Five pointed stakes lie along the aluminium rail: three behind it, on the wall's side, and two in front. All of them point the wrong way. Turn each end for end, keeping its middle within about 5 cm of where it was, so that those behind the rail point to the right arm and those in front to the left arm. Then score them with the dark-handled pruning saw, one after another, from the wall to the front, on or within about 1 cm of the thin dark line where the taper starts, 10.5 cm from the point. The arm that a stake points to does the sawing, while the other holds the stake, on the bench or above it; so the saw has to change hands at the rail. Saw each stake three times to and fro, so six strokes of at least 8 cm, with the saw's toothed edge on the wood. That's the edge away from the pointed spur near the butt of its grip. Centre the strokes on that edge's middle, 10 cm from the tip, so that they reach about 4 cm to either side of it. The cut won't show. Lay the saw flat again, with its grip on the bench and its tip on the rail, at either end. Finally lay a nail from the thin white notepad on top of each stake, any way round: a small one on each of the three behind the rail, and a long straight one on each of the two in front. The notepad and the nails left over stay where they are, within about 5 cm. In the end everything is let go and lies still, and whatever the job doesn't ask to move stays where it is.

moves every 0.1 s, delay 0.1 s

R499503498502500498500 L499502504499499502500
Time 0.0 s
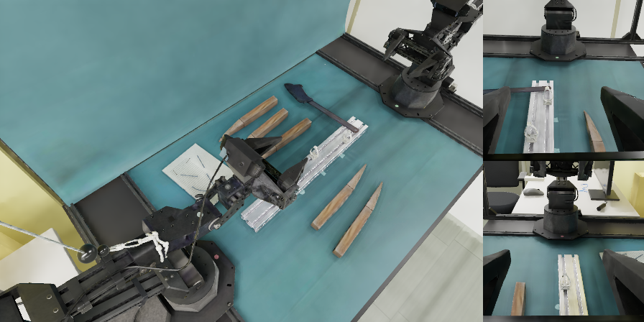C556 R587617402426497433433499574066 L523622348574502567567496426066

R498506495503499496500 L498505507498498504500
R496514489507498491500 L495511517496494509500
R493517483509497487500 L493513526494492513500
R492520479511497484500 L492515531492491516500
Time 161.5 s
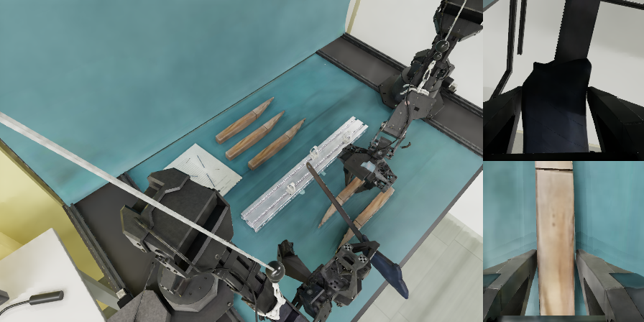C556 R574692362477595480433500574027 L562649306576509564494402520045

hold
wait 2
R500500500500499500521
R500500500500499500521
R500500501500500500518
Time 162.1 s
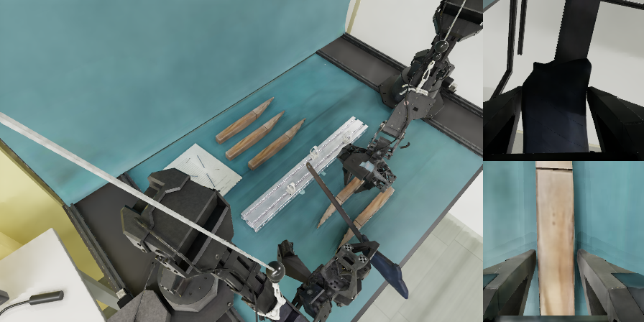C556 R573692362477595480434500575036 L562649306576509564494402520045

hold
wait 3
R500496500
R500493500
R501484501
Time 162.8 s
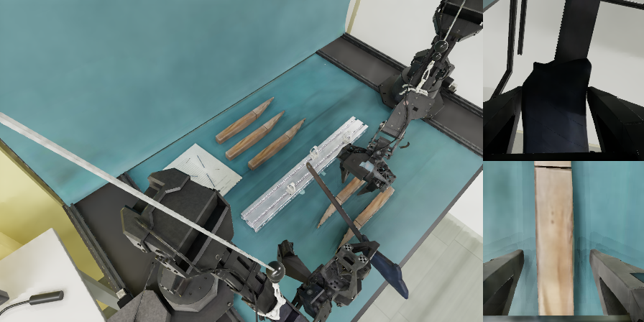C556 R573693363478596481434500575047 L562649306576509564494402520045

R502475501
R503469495500500499500
R504468488501500498500
R505470473504500495500
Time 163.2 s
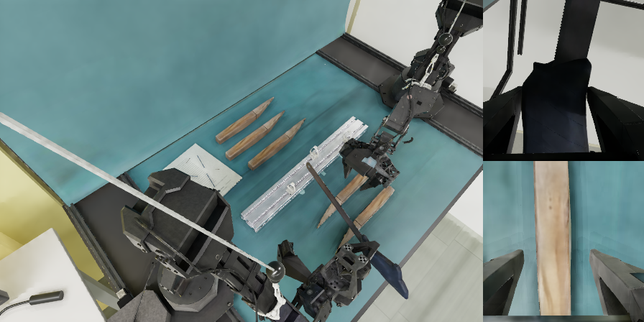C556 R575688364480597483434499575047 L562649306576509564494402520045

R507473463506499492500
R509483467506499492500
R509489471506500493500
R507489473505500494500
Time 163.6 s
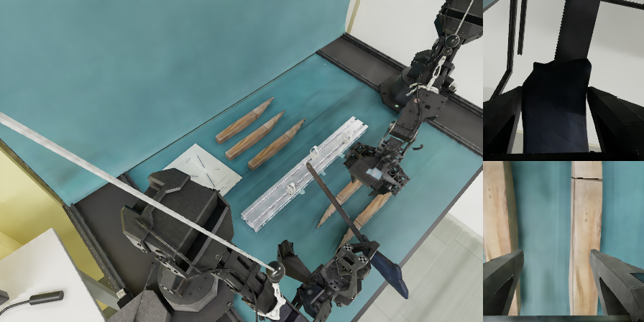C556 R576681355488599491434499575047 L562649306576509564494402520045

R507490475504500495500
R506491478503500496500
R505492481502500496500
R504492484501500497500
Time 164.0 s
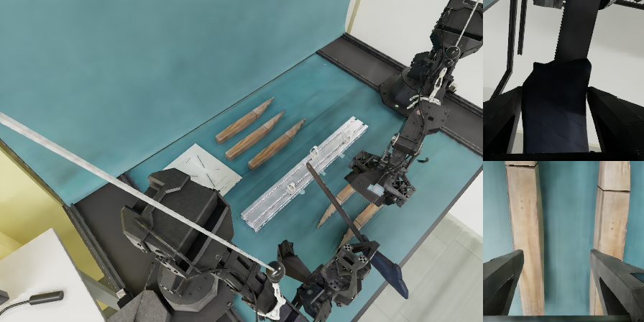C556 R578679349495600497434499575047 L562649306576509564494402520045

R504492486501500498500
R504492487
R505491486500500498500
R505492486501500498500
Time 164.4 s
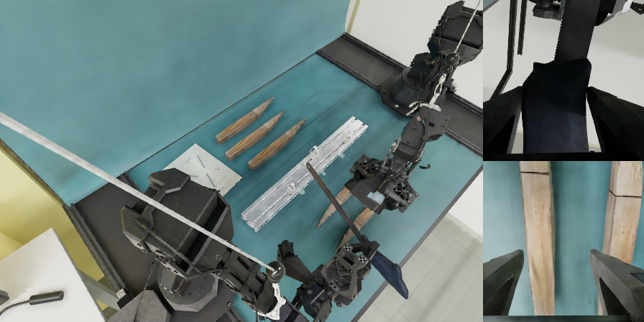C556 R579679346498600499434499575047 L562649306576509564494402520045

R504492488
R503493491
R502493493
R502494494
